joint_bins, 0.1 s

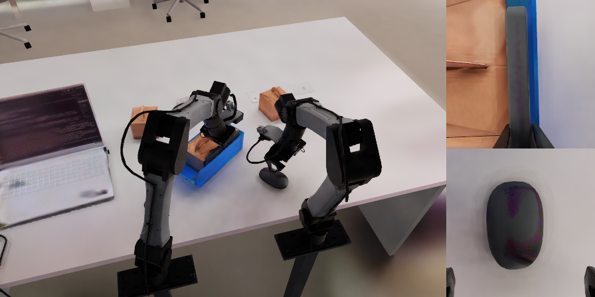R joints 1 77 53 -58 -6 -35, 239 -210 99, 13 10 -99, 58 -81 -1, 93. L joints -35 115 94 -49 6 17, 366 -53 103, 20 -28 -94, -81 -59 0, 13. Camera -430 149 938, 67 -17 -73, -25 -97 -1

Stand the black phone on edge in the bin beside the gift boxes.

128 128 128 128 128 128 240 128 128 126 130 128 128 0
